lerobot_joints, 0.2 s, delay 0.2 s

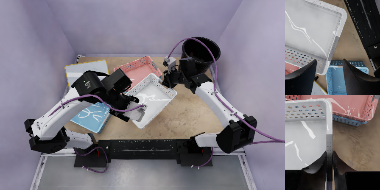R joints 20 80 70 -31 -23 -12, 334 -121 210, 52 60 -61, 69 -72 -11, 11. L joints -55 80 103 -90 18 61, 124 79 287, -8 -46 -89, -86 47 -17, 51. Camera -110 10 857, 48 -1 -87, 0 -100 0
{"right_j1.pos": 19.6, "right_j2.pos": 79.7, "right_j3.pos": 69.6, "right_j4.pos": -30.9, "right_j5.pos": -22.8, "right_j6.pos": -11.6, "right_grip.pos": 12, "left_j1.pos": -55.4, "left_j2.pos": 80.2, "left_j3.pos": 102.9, "left_j4.pos": -90.4, "left_j5.pos": 18.3, "left_j6.pos": 61.2, "left_grip.pos": 55}

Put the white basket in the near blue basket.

{"right_j1.pos": 21.4, "right_j2.pos": 84.5, "right_j3.pos": 74.5, "right_j4.pos": -33.0, "right_j5.pos": -27.3, "right_j6.pos": -16.0, "right_grip.pos": 0, "left_j1.pos": -59.0, "left_j2.pos": 77.3, "left_j3.pos": 98.2, "left_j4.pos": -89.7, "left_j5.pos": 20.8, "left_j6.pos": 62.3, "left_grip.pos": 56}
